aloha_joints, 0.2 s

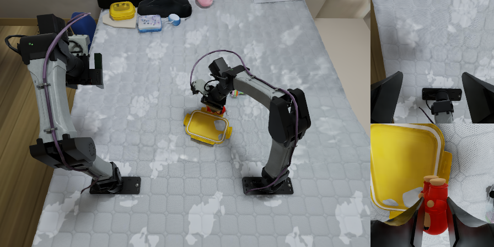R joints 29 109 85 -50 -16 -48, 335 -100 84, 9 37 -93, 98 -20 1, 30. L joints 12 88 112 -88 4 10, 279 363 313, 46 2 -89, 2 -100 -1, 87. Camera -169 36 889, 46 -1 -89, 0 -100 1
[0.209, 1.527, 1.963, -1.538, 0.077, 0.171, 1.00, 0.499, 1.903, 1.477, -0.878, -0.286, -0.831, 0.34]

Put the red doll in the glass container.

[0.209, 1.527, 1.963, -1.538, 0.077, 0.171, 1.00, 0.460, 1.881, 1.655, -1.101, -0.243, -0.730, 0.21]
